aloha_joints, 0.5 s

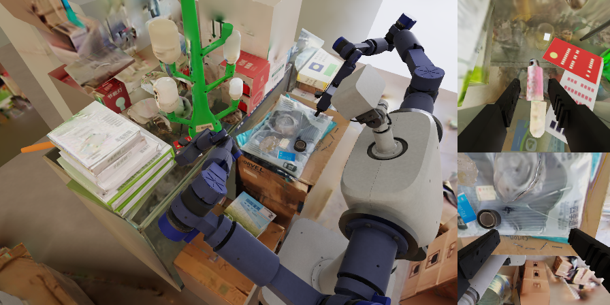R joints 22 23 29 -137 89 101 69, 305 -400 41, 19 0 -98, 0 -100 0, 73. L joints -64 88 44 -90 -76 46 -98, 673 121 24, 64 0 -77, 0 -100 1, 30. Camera 159 579 874, 34 -52 -79, -84 -54 0
[-1.122, 1.528, 0.773, -1.575, -1.321, 0.802, -1.704, 0.36, 0.384, 0.410, 0.500, -2.400, 1.551, 1.769, 1.196, 0.89]

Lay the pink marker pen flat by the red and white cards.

[-1.233, 1.495, 0.705, -1.710, -1.369, 0.879, -1.730, 0.37, 0.384, 0.410, 0.500, -2.400, 1.551, 1.769, 1.196, 0.90]
